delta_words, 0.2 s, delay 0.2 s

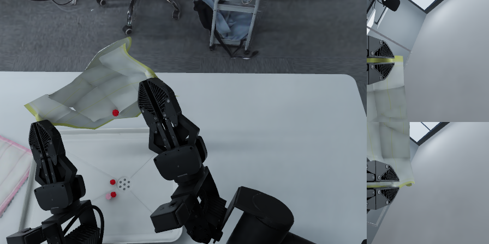R -49 417 289, -39 -54 74, 87 -49 10, 10. L -273 529 268, -26 -52 81, 91 -41 3, 9. Camera 784, 0 88 47, 100 0 0

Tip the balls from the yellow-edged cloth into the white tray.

R right 3 down 2 tipleft 1 close 10 L left 1 up 2 near 1 tipleft 2 close 9
